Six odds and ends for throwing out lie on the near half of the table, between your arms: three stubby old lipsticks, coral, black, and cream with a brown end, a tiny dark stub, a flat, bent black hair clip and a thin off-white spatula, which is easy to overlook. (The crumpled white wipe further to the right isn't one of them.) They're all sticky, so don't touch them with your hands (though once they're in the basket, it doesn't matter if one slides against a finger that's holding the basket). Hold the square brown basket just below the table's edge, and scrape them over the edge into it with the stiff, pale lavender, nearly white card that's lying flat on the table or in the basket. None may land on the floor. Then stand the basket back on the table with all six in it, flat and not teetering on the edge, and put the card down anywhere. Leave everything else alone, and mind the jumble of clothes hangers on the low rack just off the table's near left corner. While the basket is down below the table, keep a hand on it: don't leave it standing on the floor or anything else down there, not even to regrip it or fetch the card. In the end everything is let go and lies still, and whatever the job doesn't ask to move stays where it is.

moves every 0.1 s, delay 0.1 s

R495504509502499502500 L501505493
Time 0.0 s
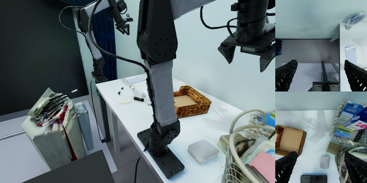C529 R585532359540589522548500412094 L477531554542588523547500412094

R490508518504498505500 L503510487
R484512529506497508500 L505515479500499500500
R480512536509497510500 L505512476501497499500
R478513540511498511500 L504510477502495497500
R477514541512499512500 L504510479503494497500
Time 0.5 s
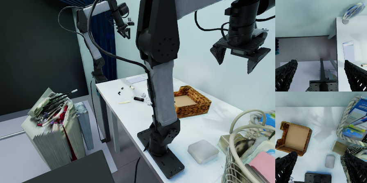C529 R580536367532591526552506415094 L479538546539590518544499410094

R478513541512499512494 L504512480503493497500
R479512542513499512494 L505511481503493497500
R480511543513499512495 L505511481502492497500
R479512544513498513500 L505511482502492497500
R479512544513498513500 L505512481502492497500
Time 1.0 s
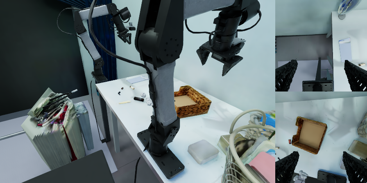C529 R571543381517592536553523419088 L481545534538591518544500410094

R479512545513498513500 L505513482502492497500
R479512545513498514500 L505512482502492496500
R480511546513498514500 L506512482502491496500
R480511546514498514495 L506511482502492496500
R479511546514498514495 L506512482502492496500
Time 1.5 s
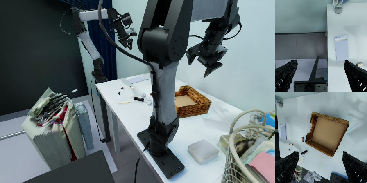C529 R563550396501588547552539424086 L483553523536592519545501411094

R478510546514498514495 L506513483502491496500
R478509547514497514500 L506514482502492497500
R478509547514497515500 L507514482502492497500
R478508547514497515500 L508516482502492498500
R478508547514497515500 L508518482502492498500
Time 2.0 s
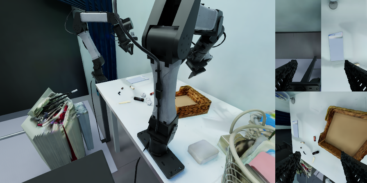C529 R554557411486581556548556432081 L484560513536591520547501412094

R478507547514496514500 L508519482502492498500
R477507547514496514495 L508519483502492498500
R477506547514496515495 L509520483502492498500
R477506547514496515500 L509521484502493498500
R477505546514496515500 L508522484502493498500
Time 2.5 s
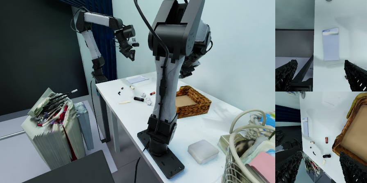C529 R546563426471571564541570441076 L487569503534592521549501413094

R477505546514496514500 L508522485502494497500
R477504545514496514500 L508522486502494497500
R483499534512496511500 L506515492502495497500
R485497530511497510495 L506514494502495497500
R487496527510497509495 L506512496502495497500
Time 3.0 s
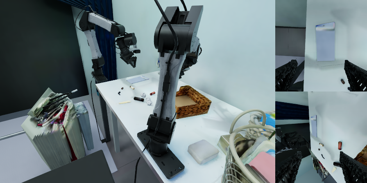C529 R539569440460559570532581450075 L488577495533592521552501414094

R485499527509496509500 L504514496503496498500
R485501523508496508500 L503513497503496499500
R487500519507496507500 L503511499503497499500
R489498515507496506500 L503509500503497499500
R490497514506497505500 L502508501504497499500
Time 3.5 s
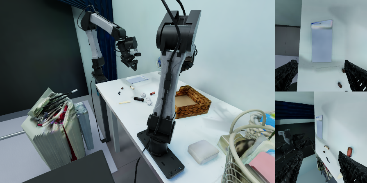C529 R536571448455551573527586456072 L490582492533592520553500415094

R490498512505497505500 L501508501504498499500
R489499512505496505500 L500508502504498499500
R489500511504496505500 L500508502504498499500
R490501510504496505500 L500507502504498500500
R491499507503497504500 L500505503504498500500
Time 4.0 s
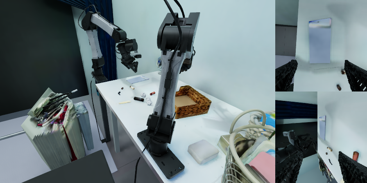C529 R534572451453547574524588459072 L491585490534592520553499416094

R493497505503497503500 L500503505504498500500
R494497503503497503500 L499501505504498499500
R494498503502497503500 L499501506504498499500
R494498503502497503500 L498502505503498500500
R494499502502497503500 L499502504
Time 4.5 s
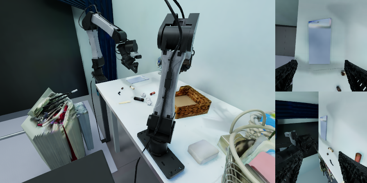C529 R534572452452546575523589460072 L491586490534591522554500416094

R494499502502497502500 L499501503
R496499501 L499500502
R497499501 L499500501
hold
hold
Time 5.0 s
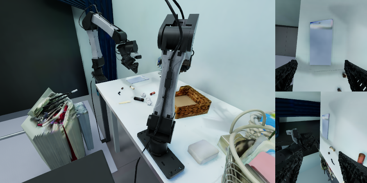C529 R532571453449543575522590463072 L491586491534591524555501417094

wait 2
L500511500498500504500
L501522500495500508500
L501534500492501511500
L501541499489502513500
L505539496489503510500
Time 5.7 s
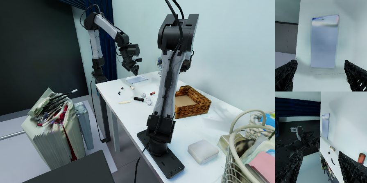C529 R532571453449543574522590463072 L491593493526593524557505418094

L509535494490504506500
L509527492492504502500
L507522492493504500500
L505517491494504499500
L504515492494503499500
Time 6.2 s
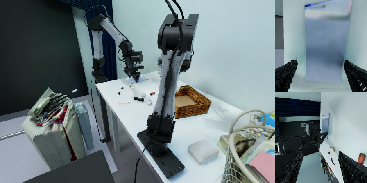C529 R532571453449543574522590463072 L492605494520596520556505418094

L503511493495502500500
L499510495496502502500
L496510496496502503500
L495510496497502504500
L494510497497502504500
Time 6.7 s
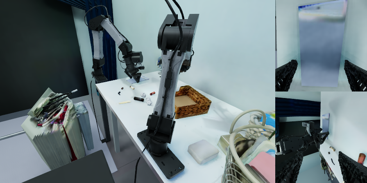C529 R532571453449543574522590463072 L494606493523596518556502417094

L494509497497502504491
L493509497497502504491
L493509498498502505495
L493508499498501504500
L493508500498501504500
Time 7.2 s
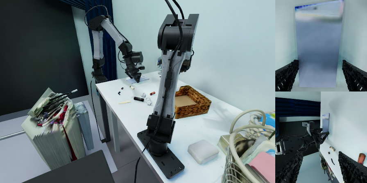C529 R532571453449543574522590463072 L495606492525596517556500417086

L493508500499501504500
L492508500499501505476
L492508500499501505477
L492508500498501505488
L492508500498501505488
L492508500498501505488
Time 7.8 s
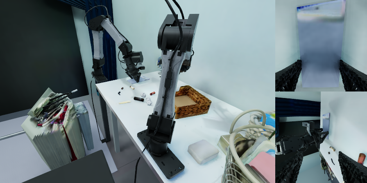C529 R532571453449543574522590463072 L495606492525595517555500417075

L494499501498501505490
L496490502498501505490
L497477502498502504490
L498465501498502504490
L502462497498509501490
L509460492497515496490
L514464489497521492490
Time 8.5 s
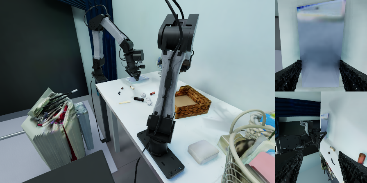C529 R532571453449543574522590463072 L494602493521597515552503415075

L518467487496525491490
L521469486496527489490
L524469484495528488490
L527468483494528486490
L528468482494528485490
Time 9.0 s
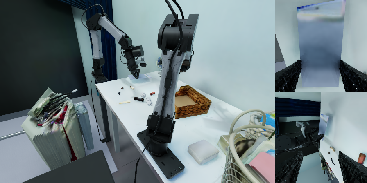C529 R532571453449543574522590463072 L497598491526596507526500403075

L528468482494529484490
L528467481494529484490
L527466480493530484490
L527466480493530484490
L528464479493530483490
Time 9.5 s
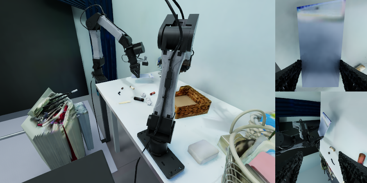C529 R532571453449543574522590463072 L502595488533594494494496400075

L530462478492530482490
L531460477492530481490
L533458477492530481490
L534458476492531480490
L533459476492531481490
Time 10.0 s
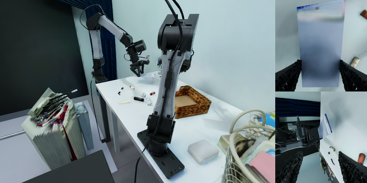C529 R532571453449543574522590463072 L506591484536591478462493408075

L532463475492531482490
L531465474492531483490
L531465470492528484490
L529466469493525485490
L525468471493521487490
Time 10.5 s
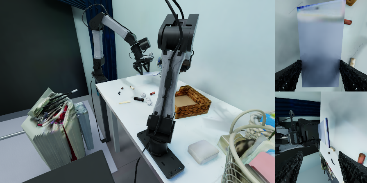C529 R532571453449543574522590463072 L514587478535586462434494425075

L520471474494518488490
L514474479494513491490
L512475480494511492490
L512474480494510492490
L512474479494510492490
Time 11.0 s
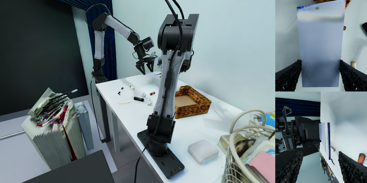C529 R532571453449543574522590463072 L519585474534583456424496435075

L512475478495510493490
L512475478495510493490
L511476479495510493490
L507477483495508494490
L505478486495506495490
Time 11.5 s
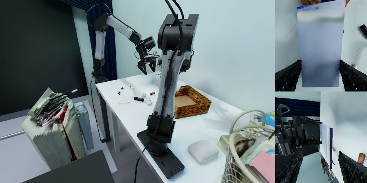C529 R532571453449543574522590463072 L521584471534582453420499440075

L505478487495505496490
L505478487494505496490
L506478487494505495490
L505482489495504496490
L502488492497502497490
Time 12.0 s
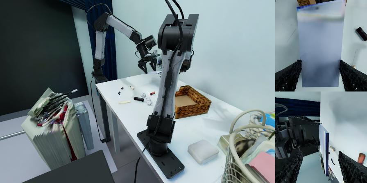C529 R532571453449543574522590463072 L522581469534580450418499443075

L501492496
L500495499
L501495501
L501496501
L502496501
L501496501
L501496501
L501496501
L501497501
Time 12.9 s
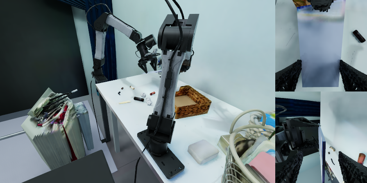C529 R532571453449543574522590463071 L522579467533578447417498445075

L501498501
hold
hold
hold
hold
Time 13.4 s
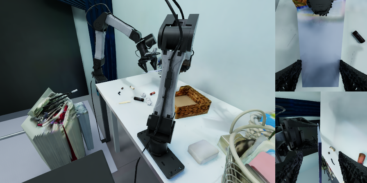C529 R532571453449543574522590463071 L522578467534578447417499445075

hold
hold
L500502501
L500502501
L499502501
R499499501502500502479 L499502501
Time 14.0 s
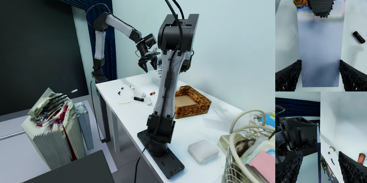C529 R532571453449543574522590463071 L523578467535577447417500445075

R498498503505500503479 L499502501
R498498503505500503460 L499502501
R498500501504499502460 L499502501
R496502499503499502463 L499502501
R496503498502498502482 L500502501
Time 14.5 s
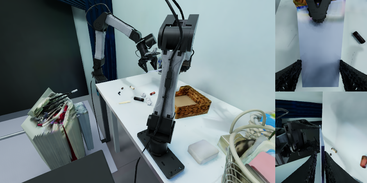C529 R533570454450541576520591464011 L523578467535577447417499445075

R496501498502498501500 L500502501
R496501498 L500502501
R496502498 L500502501
R496502498 L500502501501500501520
R497501498 L500502501501500501520
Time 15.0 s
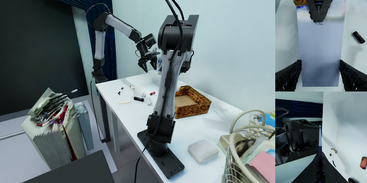C529 R532571454450540577521592466004 L522578467535578447417499444077

R497501498 L500502500500500501515
hold
hold
hold
R500501499507495490497 L500499499499501500500
R500501499513490481497 L501497499
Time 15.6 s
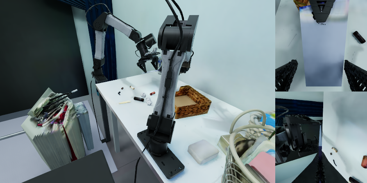C529 R532571454448539576520592466004 L523578467535578448417500444094

R500500499524483465497 L501495498497501499500
R501499500532477453497 L501492497496501498500
R501499500538473444497 L501490496495501497500
R501498501542471439497 L501487495494501496500
R501498501542470438497 L501486495493501496500
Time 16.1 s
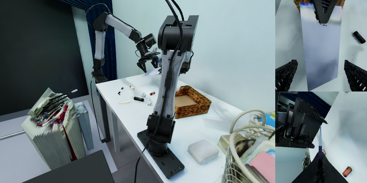C529 R531571454448540576561579500004 L523578467535577447417500444094

R501498501542470438497 L500485495492501496500
R502497502538473445497 L500486496493501497500
R502497502534477451497 L500487496494501497500
R502497501524484466497 L500488496495501497500
R502497501515490479497 L499488496495501497500
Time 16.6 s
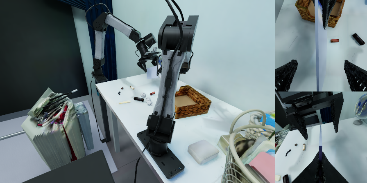C529 R531571453448540576586520548004 L523577467536576446417500444094

R501497501509495488497 L499489496495501497500
R501497501506497493497 L499489496495501498500
R502497501504498495497 L499490497496501498500
R502497501503499496497 L500494498
R501497501502499497497 L500497499
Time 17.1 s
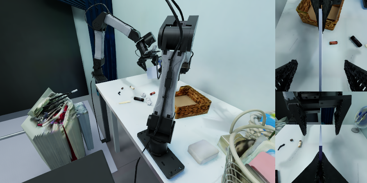C529 R531571454448540576584505554004 L523574466538573443417499445094

R501498501
R501497501
R501497501
R501498501
R501498501
